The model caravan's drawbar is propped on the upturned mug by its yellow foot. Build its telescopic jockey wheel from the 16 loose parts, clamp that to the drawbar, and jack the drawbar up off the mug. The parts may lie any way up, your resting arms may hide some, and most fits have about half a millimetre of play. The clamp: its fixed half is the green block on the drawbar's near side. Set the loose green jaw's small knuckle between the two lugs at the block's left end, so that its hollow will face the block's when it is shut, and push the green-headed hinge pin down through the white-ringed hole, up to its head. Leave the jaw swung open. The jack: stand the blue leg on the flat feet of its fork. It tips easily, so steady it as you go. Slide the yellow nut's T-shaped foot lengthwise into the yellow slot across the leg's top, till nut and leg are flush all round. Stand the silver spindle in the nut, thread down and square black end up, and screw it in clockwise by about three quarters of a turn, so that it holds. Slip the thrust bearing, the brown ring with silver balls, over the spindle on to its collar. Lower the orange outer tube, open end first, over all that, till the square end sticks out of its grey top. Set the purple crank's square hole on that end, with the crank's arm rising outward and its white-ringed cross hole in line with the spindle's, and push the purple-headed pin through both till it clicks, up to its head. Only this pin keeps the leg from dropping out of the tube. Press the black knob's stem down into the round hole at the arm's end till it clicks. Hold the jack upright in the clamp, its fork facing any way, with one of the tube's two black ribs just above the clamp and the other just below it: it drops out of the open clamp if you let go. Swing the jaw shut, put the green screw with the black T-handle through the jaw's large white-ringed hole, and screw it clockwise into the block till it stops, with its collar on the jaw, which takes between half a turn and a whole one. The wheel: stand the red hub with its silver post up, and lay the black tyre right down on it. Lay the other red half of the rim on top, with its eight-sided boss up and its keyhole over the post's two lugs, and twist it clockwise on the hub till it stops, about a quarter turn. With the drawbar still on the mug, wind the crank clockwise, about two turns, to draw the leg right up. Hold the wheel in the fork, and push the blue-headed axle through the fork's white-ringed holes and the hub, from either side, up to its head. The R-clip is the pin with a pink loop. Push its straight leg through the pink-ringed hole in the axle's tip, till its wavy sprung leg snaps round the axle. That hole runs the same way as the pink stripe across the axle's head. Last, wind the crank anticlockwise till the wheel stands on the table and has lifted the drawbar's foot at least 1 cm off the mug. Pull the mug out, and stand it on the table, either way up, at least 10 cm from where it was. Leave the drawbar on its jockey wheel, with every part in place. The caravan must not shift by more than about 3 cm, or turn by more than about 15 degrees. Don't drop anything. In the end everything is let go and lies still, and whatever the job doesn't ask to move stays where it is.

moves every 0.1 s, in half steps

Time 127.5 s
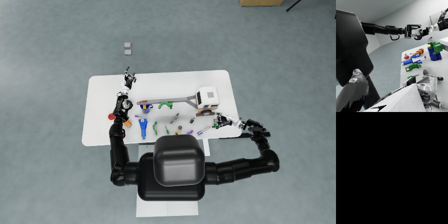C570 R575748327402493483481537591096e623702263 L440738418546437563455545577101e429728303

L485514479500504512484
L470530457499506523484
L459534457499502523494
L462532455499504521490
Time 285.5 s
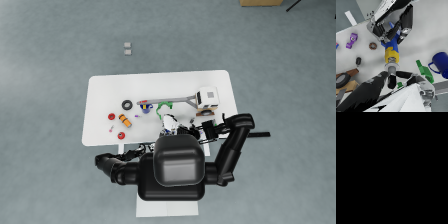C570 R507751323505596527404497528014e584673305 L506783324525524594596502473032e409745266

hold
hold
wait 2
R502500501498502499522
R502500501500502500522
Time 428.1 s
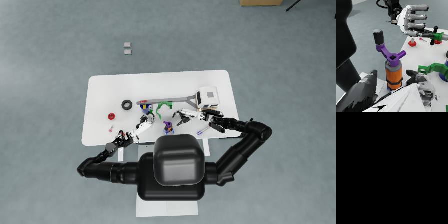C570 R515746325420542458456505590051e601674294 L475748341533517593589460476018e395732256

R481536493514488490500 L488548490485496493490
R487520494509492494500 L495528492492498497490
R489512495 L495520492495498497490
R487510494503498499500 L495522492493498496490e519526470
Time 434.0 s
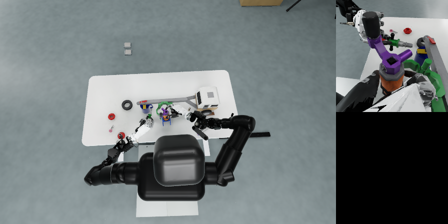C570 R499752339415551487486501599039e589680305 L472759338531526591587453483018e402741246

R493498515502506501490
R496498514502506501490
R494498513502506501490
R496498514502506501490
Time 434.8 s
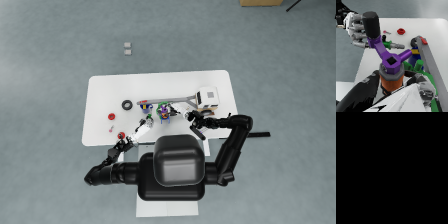C570 R497752343414550493492501600039e588683306 L472759338531526591587453483018e402741246

R502500504
R501496503
R501496503
R501496503
R501496503
R501496503
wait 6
R499500513501502503490
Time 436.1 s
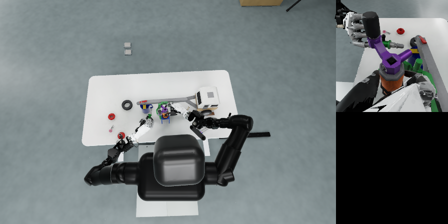C570 R498752344414550494493501600039e588683306 L472759338531526591587453483018e402741246

R498498525
R498502529499504502490
R496502528499506502490
R496502521
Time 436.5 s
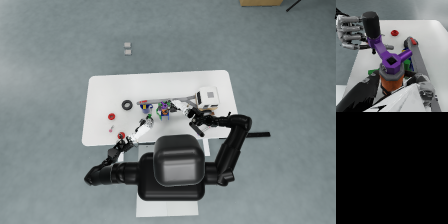C570 R497751350413548497496500600039e587684307 L472759338531526591587453483018e402741246

R498504515
R498504515e503516502
R498502515e504516500
R504508509
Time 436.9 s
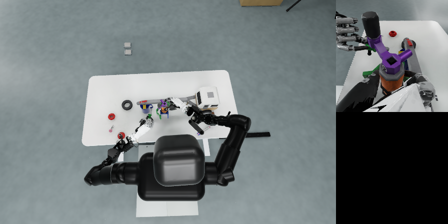C570 R497751353412548496496500600039e587686307 L472759338531526591587453483018e402741246

R503508507
R498504506
R497502508
R497502508
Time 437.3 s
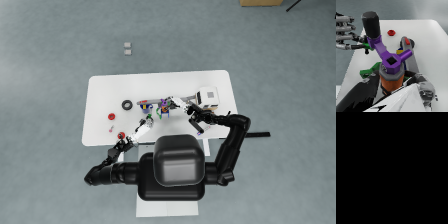C570 R497751355413548497497501600039e587687307 L472759338531526591587453483018e402741246

R498502506
R498502506
R498502503
hold
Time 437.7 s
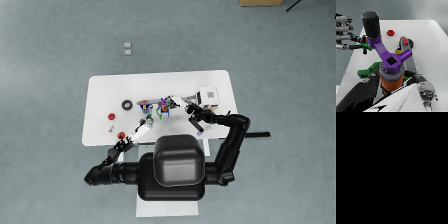C570 R497751356413548497496501600039e587687308 L472759338531526591587453483018e402741246

hold
hold
R497502501
R498502503499498497490
R498500503
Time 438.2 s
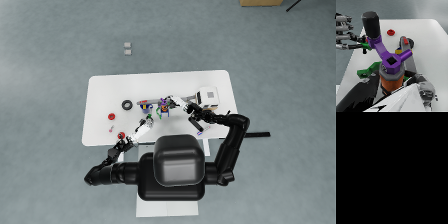C570 R496752356413549496496501600039e586687308 L472759338531526591587453483018e402741246

R498500506
R500500507
R498500506
R500500504
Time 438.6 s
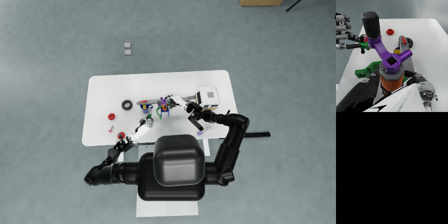C570 R496752357413550496496501600039e586687308 L472759338531526591587453483018e402741246

R500500504
hold
hold
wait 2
L505510496498500503490
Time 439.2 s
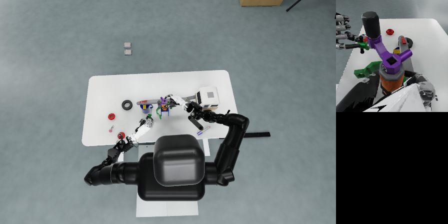C570 R496752358413550496496501600039e586687308 L473759338531526591587454483018e402741245

L512520493495500504490
L515526491495500504490
L515526491495500504490
L513528491495498504490
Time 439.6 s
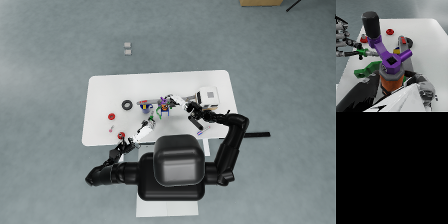C570 R496752358413550496496501600039e586687308 L475764336530530590588456485018e403742245

L513528491495498504490
L515518495
L516506501
L519500503
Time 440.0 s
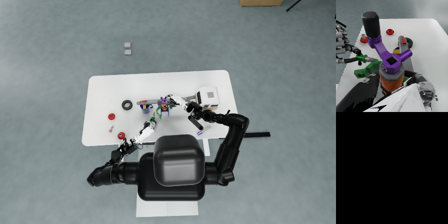C570 R496752358413550496496501600039e586687308 L478768335529533590589457487018e405743244

L519498503
L519496500
L517498496500496500490
L518498495e519514481
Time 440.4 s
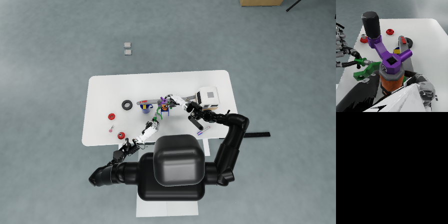C570 R496752358413550496496501600039e586687308 L481767335528532590589457488018e407745244

L520500491500496500490e522516481
L518498495500494500490
L518500495500494500490
L519500496
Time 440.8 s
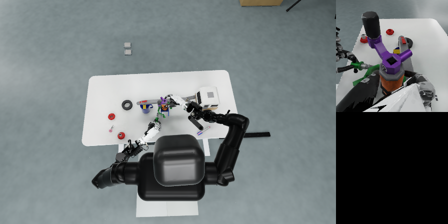C570 R496752358413550496496501600039e586687308 L485767334525532591590457491018e411748241

L519500496498496499490
L519498500500494500490e527516484
L519498500500494500490e530518483
L519498500499494497490
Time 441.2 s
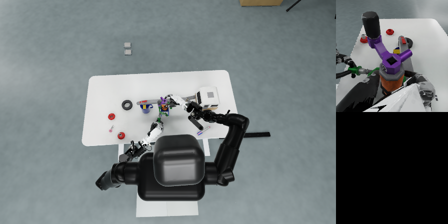C570 R496752358413550496496501600039e586687308 L488767334522533592590457494018e415750239

L518500502500494500490
L518500502
L519498503500496500490
L518498505501494498490
